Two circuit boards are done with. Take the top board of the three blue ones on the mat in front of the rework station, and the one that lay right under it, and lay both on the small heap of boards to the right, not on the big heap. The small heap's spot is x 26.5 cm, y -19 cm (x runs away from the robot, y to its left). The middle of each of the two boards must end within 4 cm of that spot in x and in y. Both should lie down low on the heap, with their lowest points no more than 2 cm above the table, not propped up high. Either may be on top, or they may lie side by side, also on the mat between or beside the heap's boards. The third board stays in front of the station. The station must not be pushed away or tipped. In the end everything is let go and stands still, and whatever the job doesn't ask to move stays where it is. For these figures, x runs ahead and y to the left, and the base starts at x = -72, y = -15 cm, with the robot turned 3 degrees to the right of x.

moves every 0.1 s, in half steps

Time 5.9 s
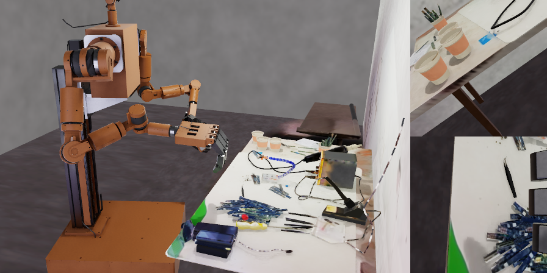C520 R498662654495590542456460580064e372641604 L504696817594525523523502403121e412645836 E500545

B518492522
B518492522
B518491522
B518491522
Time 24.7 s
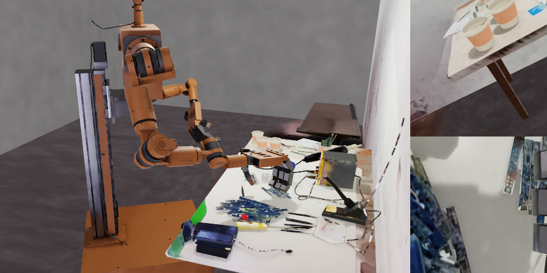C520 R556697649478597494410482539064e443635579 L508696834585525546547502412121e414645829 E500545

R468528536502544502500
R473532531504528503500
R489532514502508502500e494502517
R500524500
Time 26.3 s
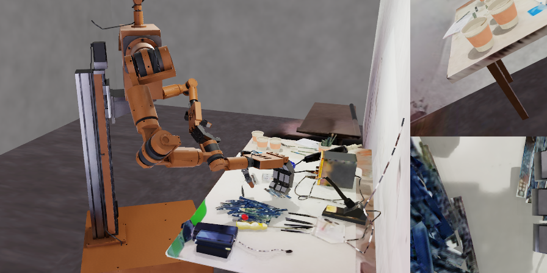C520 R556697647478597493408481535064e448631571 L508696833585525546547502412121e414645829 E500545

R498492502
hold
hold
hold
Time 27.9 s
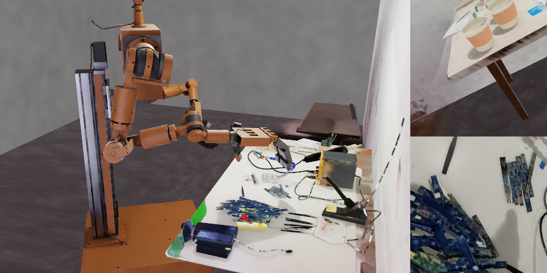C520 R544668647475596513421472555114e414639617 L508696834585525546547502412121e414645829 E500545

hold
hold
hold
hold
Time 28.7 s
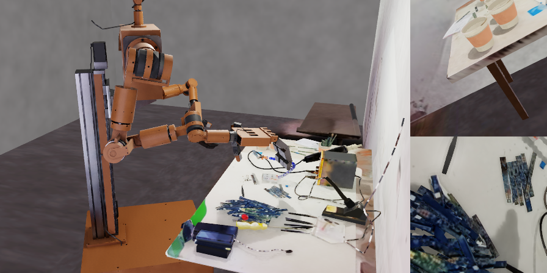C520 R544668647475596513421472555114e414639617 L508696834585525546547502412121e414645829 E500545

hold
hold
hold
hold
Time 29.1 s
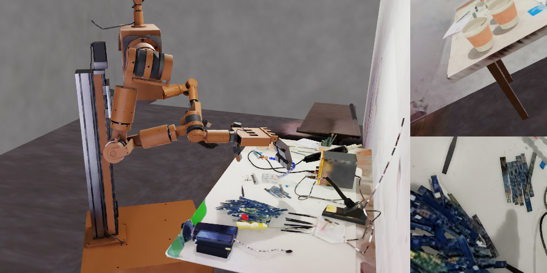C520 R544668647475596513421472555114e414639617 L508696834585525546547502412121e414645829 E500545

done
